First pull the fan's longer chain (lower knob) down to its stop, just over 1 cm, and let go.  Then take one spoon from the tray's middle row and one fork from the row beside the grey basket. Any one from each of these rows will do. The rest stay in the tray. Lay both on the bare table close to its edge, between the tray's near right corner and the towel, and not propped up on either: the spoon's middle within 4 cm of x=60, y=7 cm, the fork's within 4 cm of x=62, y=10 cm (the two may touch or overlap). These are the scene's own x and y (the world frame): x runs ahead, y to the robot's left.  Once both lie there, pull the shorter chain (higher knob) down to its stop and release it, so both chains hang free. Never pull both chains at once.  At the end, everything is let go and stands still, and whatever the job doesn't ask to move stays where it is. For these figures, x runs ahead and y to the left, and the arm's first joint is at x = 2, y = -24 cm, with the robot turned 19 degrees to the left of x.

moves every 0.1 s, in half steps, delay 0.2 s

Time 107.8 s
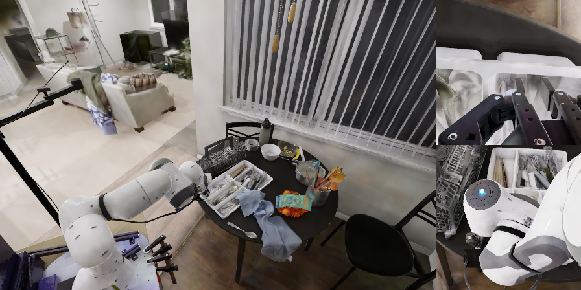C538 R480802502520596520429500570025e454665404

R495510503
R496510501500498500476
R498506501502498500476
R501502502502498500479
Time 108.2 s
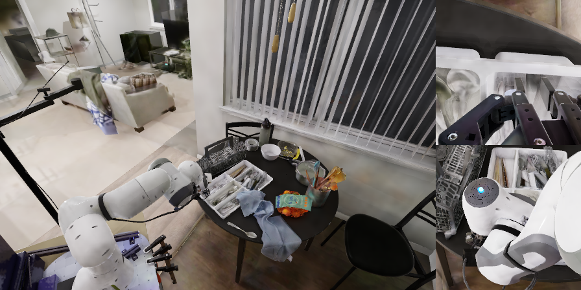C538 R480803502519596519429500570019e453665405

R504502499500498500486
R503504497500498500486
R503502497500500500486
R503502497
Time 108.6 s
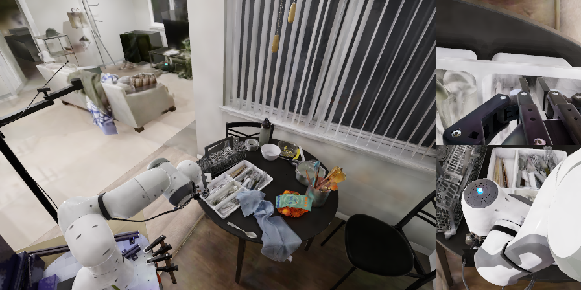C538 R480803503519596519428500569015e452665406

R501502496
R501502496
R501502496
R500498498
R498492500
R496482501
R493474502
R493452502
R495430503
R494402499
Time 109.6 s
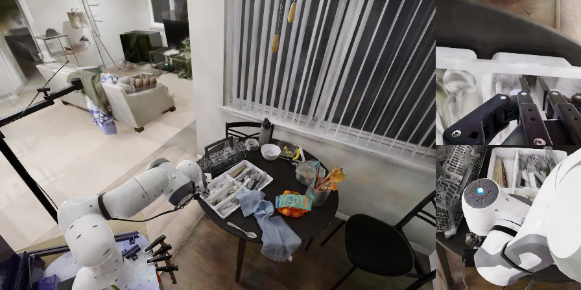C538 R480802503519596520428500569015e452664406

R491384494
R489382485
R487386476
R485416470495502503490
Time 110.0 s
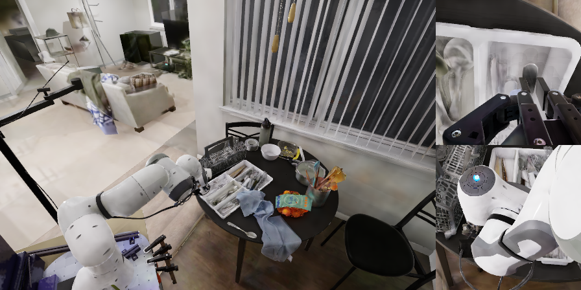C538 R481791507520595522427500568015e453657406

R483444467495504505490
R481468469495504505490
R482478473495504505490
R483480477495504505490
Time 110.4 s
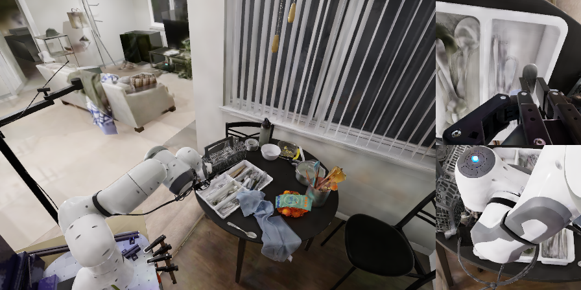C538 R481783506520595522427500568015e454648405

R484478482497504503490
R487480485
R489486485
R493494488
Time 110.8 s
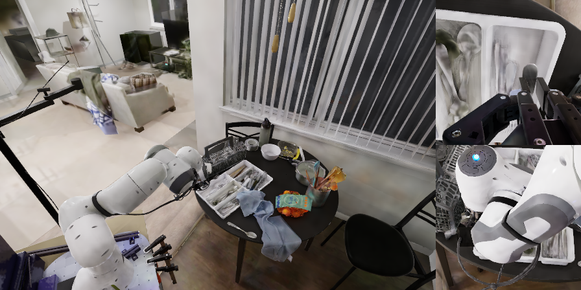C538 R480781505519596521428499569015e455646404

R496500493
R499504498
R501504502
R503504505
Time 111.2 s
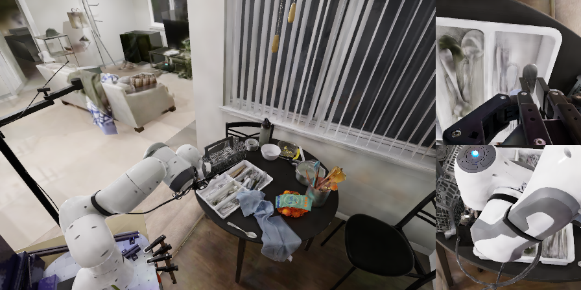C538 R479780503519596519428500570015e455643404

R503502505
R503502505
R503502505
R503502505
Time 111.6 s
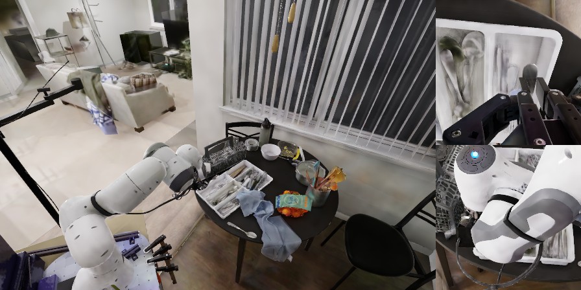C538 R479780502519596519428500569015e455643404

R503502505
R502502507
R514502495500508500490
R525502483500516500490
R542504463500528500490
R556502446500538500490
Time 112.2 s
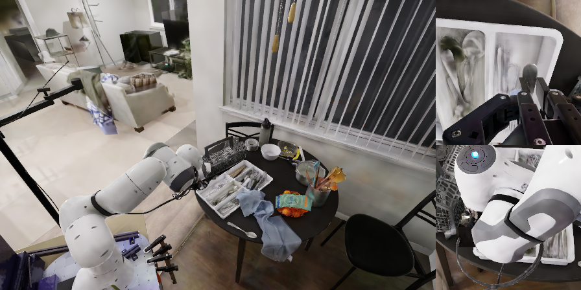C538 R480780502519596519430500572015e456643403

R566502430499544498490
R568496422499548498490
R545492441498534500490
R542488438498536500490
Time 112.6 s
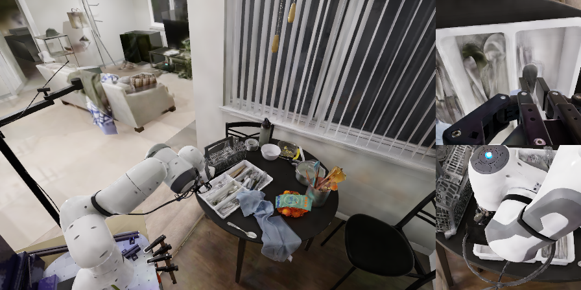C538 R489782495523596515447499585015e457643402

R545488435498540500490
R532490444498532500490
R538490437496534501490
R544490430496540501490
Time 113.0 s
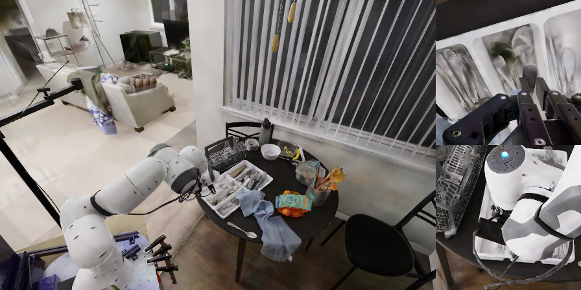C538 R498782487526596511465499594015e459640399

R552490422497548503490
R558490415497552503490
R538490435497538503490
R536492435498538501490
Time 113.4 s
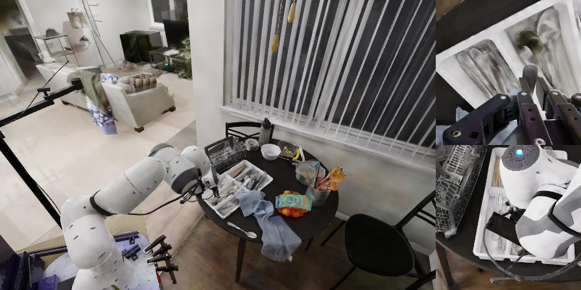C538 R506782479528596506484499599015e460639398

R539492433498542501490
R525492446497532503490
R533492440497536503490
R539492433497542503490
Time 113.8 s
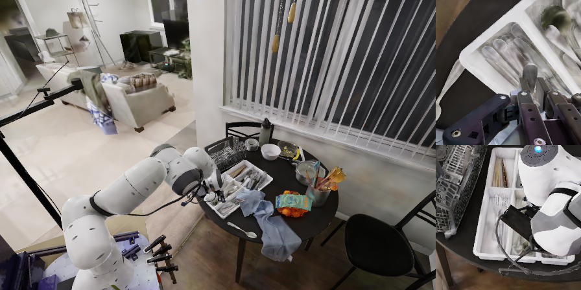C538 R513782471529596501502499600015e462638395

R530492445497532503490
R535492441497536503490
R540492436497542503490
R550502430498548501490
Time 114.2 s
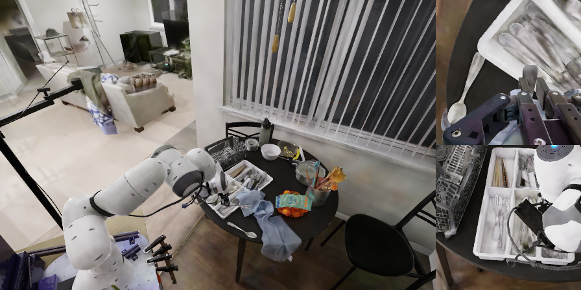C538 R519781463528596496519499598015e464637393

R557512427498550501490
R544514447498536501490
R534538463500530502490
R527566474500526502490
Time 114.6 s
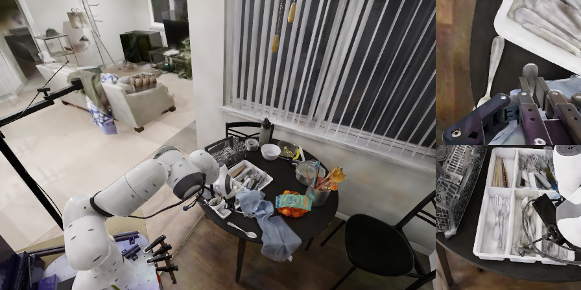C538 R527782452526596489541500591015e466638390

R524584479501524502490
R517596488501518502490
R513600497501512502490
R511586507502506500490
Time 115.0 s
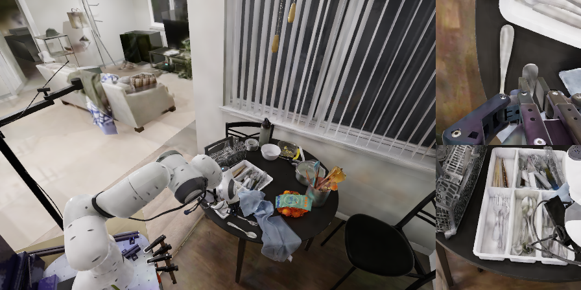C538 R530789447524596485550500586015e467644390

R510570511
R509548514
R509534514
R508522516
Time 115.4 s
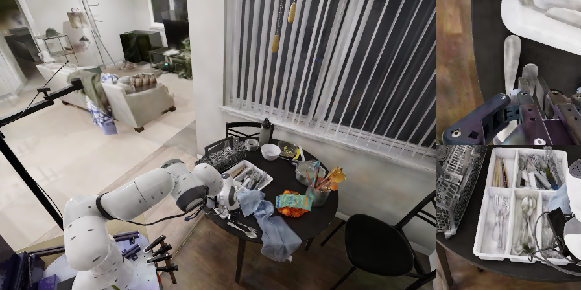C538 R531800446523596485553501585015e468653390

R507518514
R503514511
R502514509
R502512509500500500514
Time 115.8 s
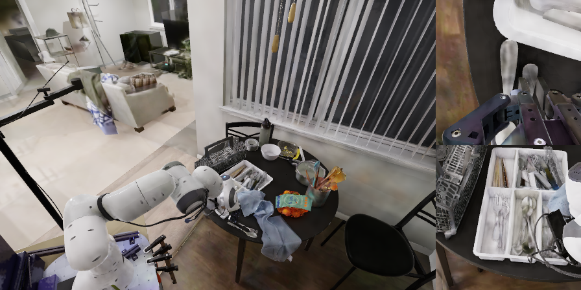C538 R532801447523596485553500585015e468656390

R502512509500500500511
R500512508500500500511
R500512508
R499512506
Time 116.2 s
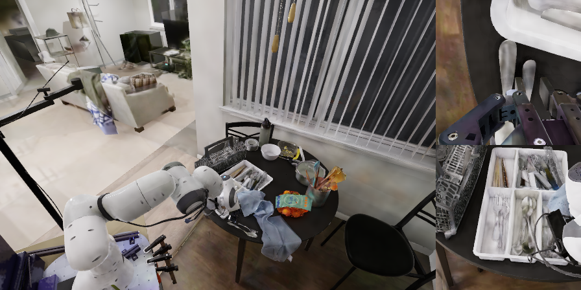C538 R532801447523596486553500585026e467656390

R501508506
R501504502
hold
hold
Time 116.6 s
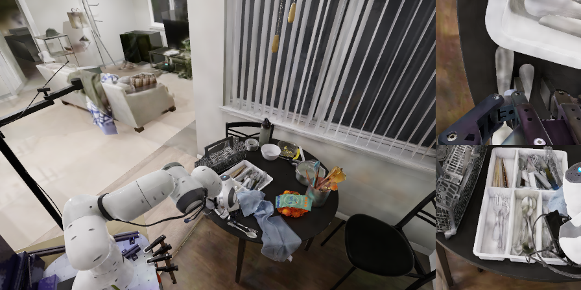C538 R531803448523596485553500585026e466658391

hold
hold
R498482500
R498464500
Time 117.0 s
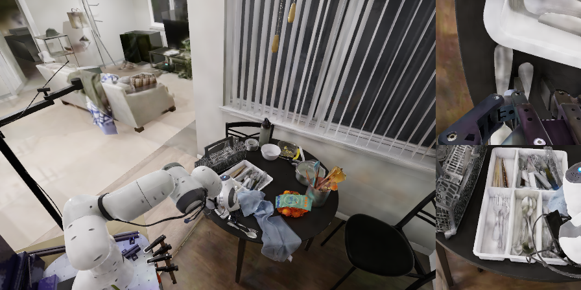C538 R532803448524596485553500585026e466657392

R498422500
R497384497
R490348491499500504523
R479326485499502506523
R471364476496502507519
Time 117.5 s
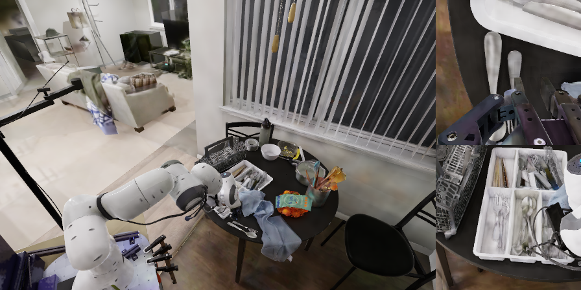C538 R535793451526596487552497585029e466650391

R462410468494502507510
R459454467494500507500
R460484470494500507500
R465492475494502507500
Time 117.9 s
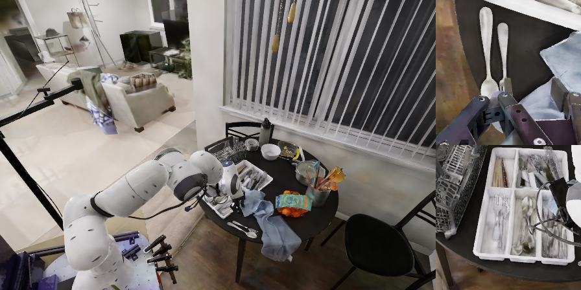C538 R536777451526596488553497585049e466638390

R474490479497502505500
R481486485
R486484488
R493488494
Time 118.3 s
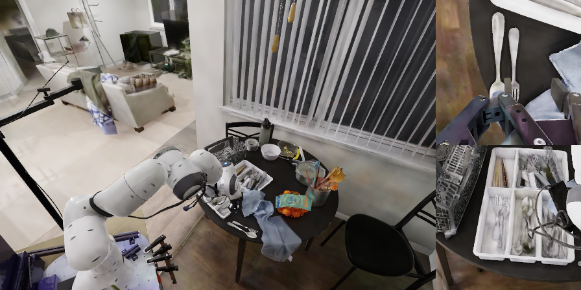C538 R532777448523596486553499585049e466634389

R497494497
hold
R502504500
R504506501
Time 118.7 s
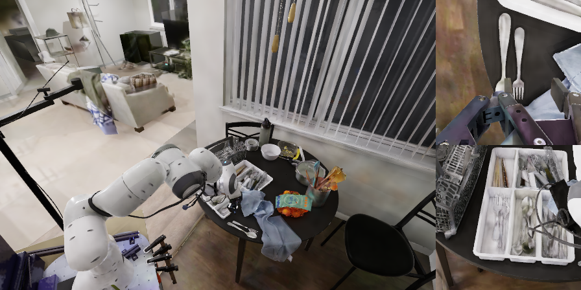C538 R531775447523596486553500585049e466632388

R506506501
R505504503
R505504503
R505504503
R505504503
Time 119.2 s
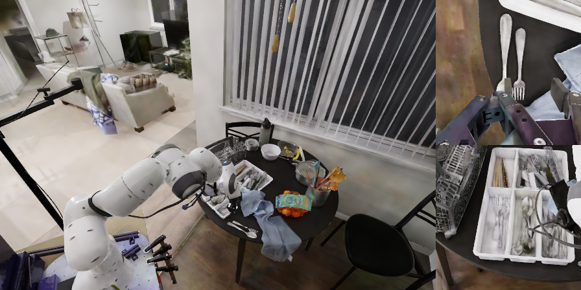C538 R531775447523596485553500585049e466632388

R505504503
R509472498497498495500
R512438495496498491500
R515392487493498486500
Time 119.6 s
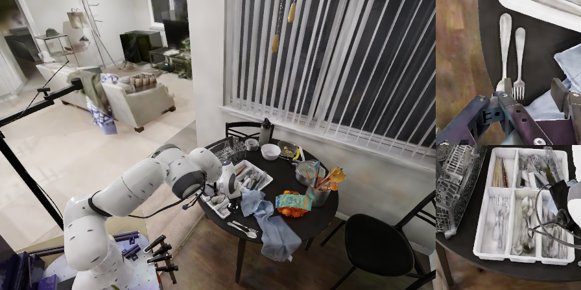C538 R531775447523596485553500585049e466631388

R515352479490498483500
R509328471488498483500
R502318466486498480500
R495318462486498480500
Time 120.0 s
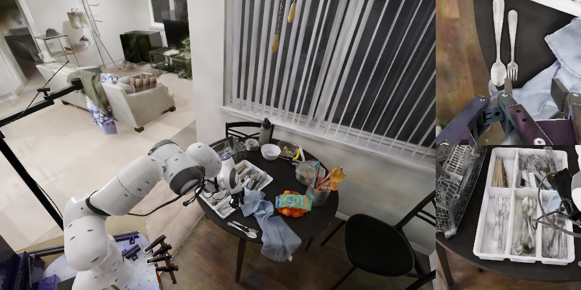C538 R537760448530594484552498585049e463623386

R491322459486498480500
R490326458486498480500
R492328457486498480500
R492330457487498478500
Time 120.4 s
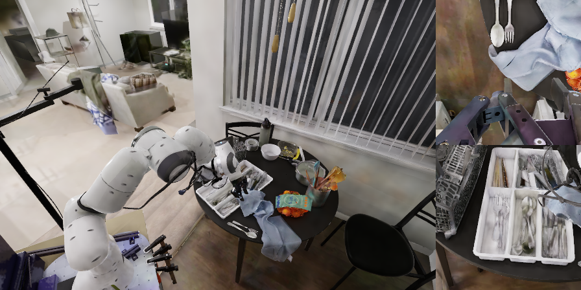C538 R539735445540589479551497586049e455607383

R491330459487498478500
R491332459487498478500
R491332461487496478500
R491334463487496478500
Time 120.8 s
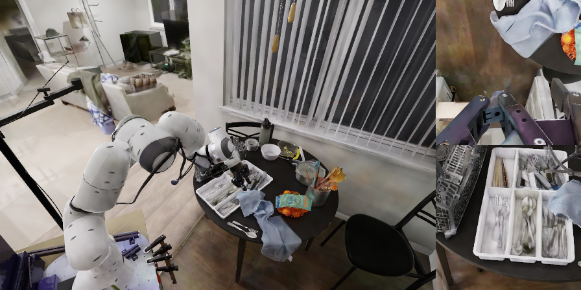C538 R541710441550583474550497586049e446594379

R491334463486494480500
R489336462486494480500
R488336464484494480500
R488338464485494478500
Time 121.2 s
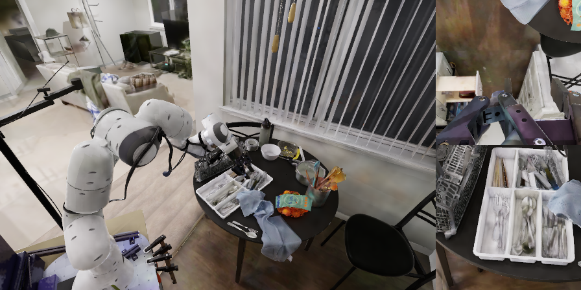C538 R543685438560575470549495587049e436585374

R488340466485494478500
R486340466482492479500
R486342466482492479500
R485342468482492479500
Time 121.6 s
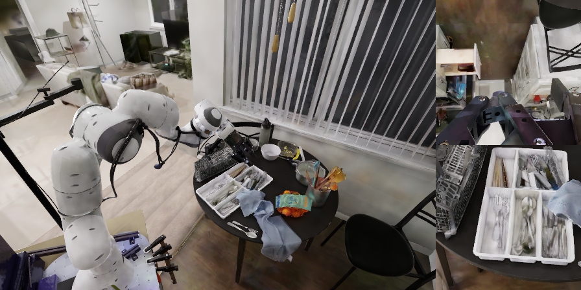C538 R544660434569564467548494588049e427579368

R485344470483494477500
R485344470483494477500
R484344471483494477500
R484344473481492477500
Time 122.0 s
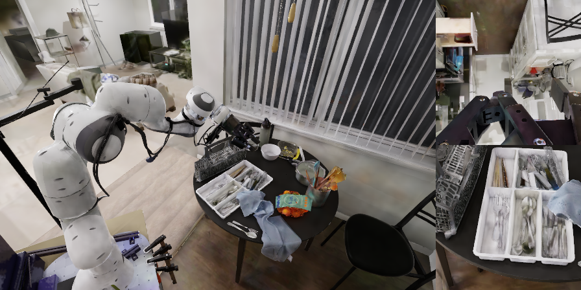C538 R543635430578551464546494589049e418575363

R483344475481492477500
R483344477481494477500
R485344478481494477500
R484342480481494475500
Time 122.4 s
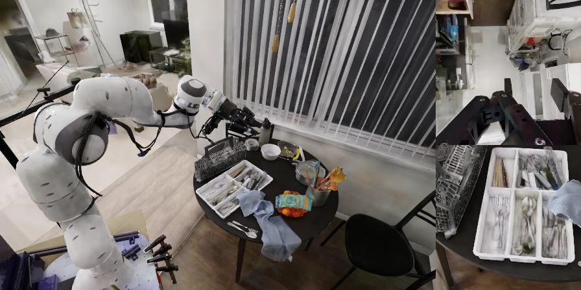C538 R542611426585536462543494590049e411572358

R484342482479494474500
R481344483479494474500
R481344483479494474500
R480344483479494474500
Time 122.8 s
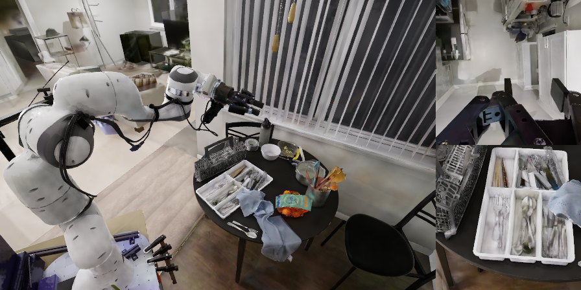C538 R541586422590518461540494591049e406571354

R480344481479496474500
R484346482479496476500
R488346481479496476500
R496346481482496481500
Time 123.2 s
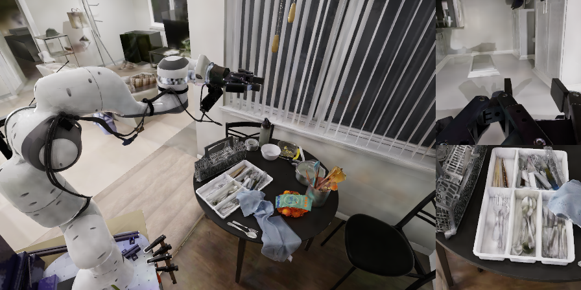C538 R538562419593500462538495593049e402571351

R504346483483496484500
R515346489486496488500
R525346492487494493500
R532368497490494498500
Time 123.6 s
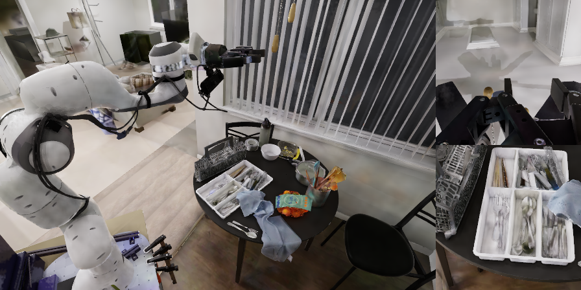C538 R536538415591486462538496593049e400570350

R538390505492494500500
R538434513493496502500
R535470519493496504500
R530492522494494507500
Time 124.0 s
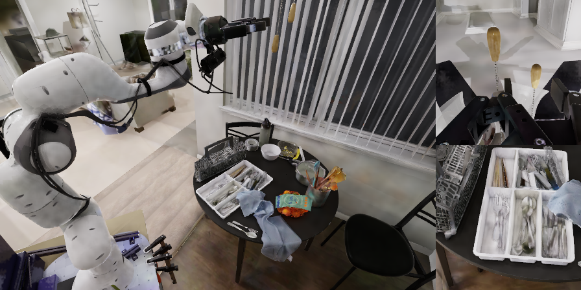C538 R537520411591481463537496593049e402571350

R524498518494494507500
R521498515495494505500
R517496514495494505500
R516500510497496505500
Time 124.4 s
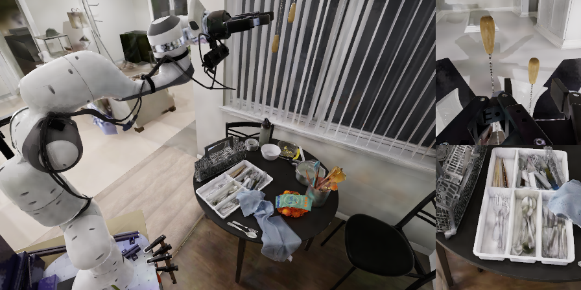C538 R538519413591481463537498593049e404571352

R511502507
R507504504
R501504502
hold
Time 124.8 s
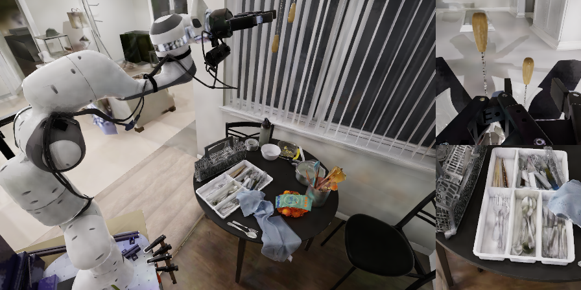C538 R540518414592482465535500593049e405571353

hold
hold
hold
R518498492500500500493
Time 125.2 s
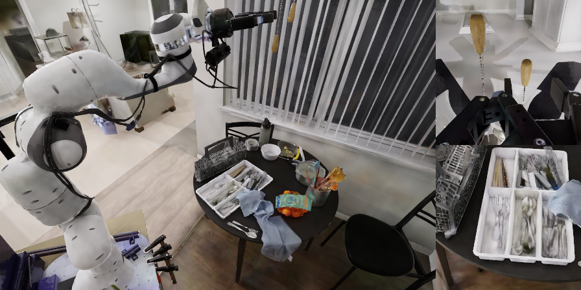C538 R541519414592483465535500594048e406571353

R539494483500500500493
R557492477500500500489
R563490476500500500494
R551492486
R539492491
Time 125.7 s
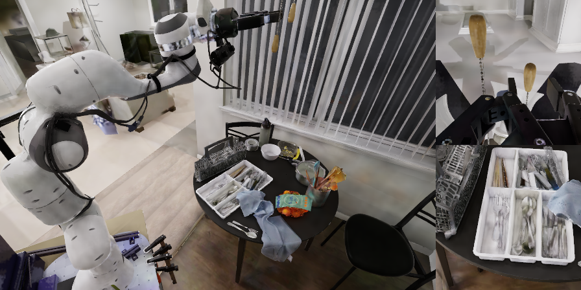C538 R546518411592483465535500594036e408571353

R532492495
R521494499500500500465
R515496499500500500465
R508498502500500500468
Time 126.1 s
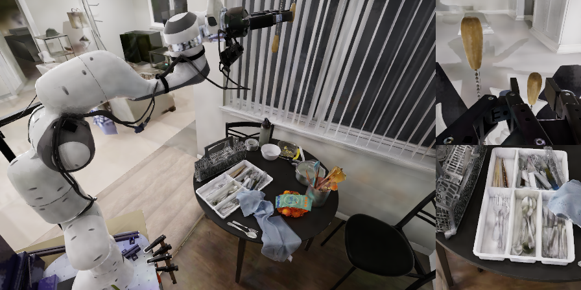C538 R552517409592483465535500594032e411572355

R506498501500500500478
R504498501500500500485
R504498501500500500485
R504498501500500500485
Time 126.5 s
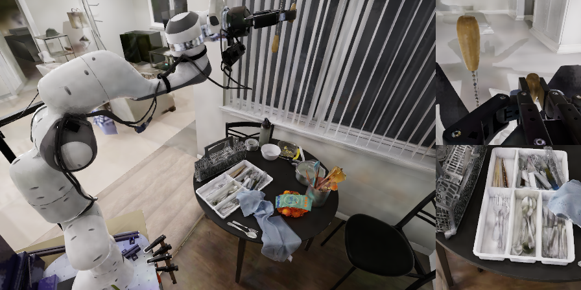C538 R552517410592483465535500594016e412572355

hold
hold
hold
hold
R500508500
